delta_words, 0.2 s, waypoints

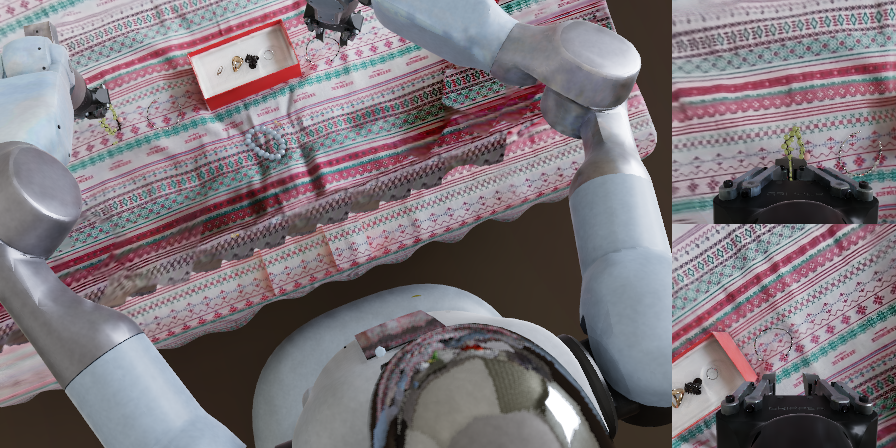R -6 1184 501, -2 100 5, 97 3 -23, 29. L -412 1231 384, -2 99 10, 98 -1 22, 4. Camera 1307, 0 99 15, 100 0 0

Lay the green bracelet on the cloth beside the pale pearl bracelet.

R left 33 down 11 near 55 ccw 11 open 1 L left 22 down 23 near 5 tipleft 1 close 4
